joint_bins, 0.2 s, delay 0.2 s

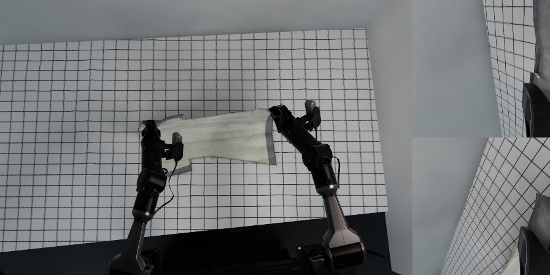R joints 11 97 -88 28 36 57, 480 -151 277, 69 38 -62, -55 -29 -79, 12. L joints -20 91 -74 33 31 56, 455 230 269, 80 8 -59, -59 11 -80, 12. Camera 240 65 1461, 14 0 -99, -4 -100 0

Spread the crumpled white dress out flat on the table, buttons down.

127 145 114 129 130 128 0 131 144 119 124 126 133 0
